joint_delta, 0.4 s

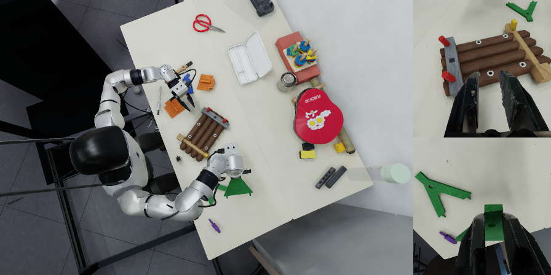R joints -122 -47 115 17 44 50 67, 351 -172 171, 9 -14 -99, 96 -24 12, 15. L joints -24 69 -17 3 -45 8 -64, 291 147 118, 25 -87 -42, -96 -28 -1, 20. Camera 240 -160 1040, 7 17 -98, 93 -37 0

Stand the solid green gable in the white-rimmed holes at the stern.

R457448394446611589432485 L503498498494499505503501
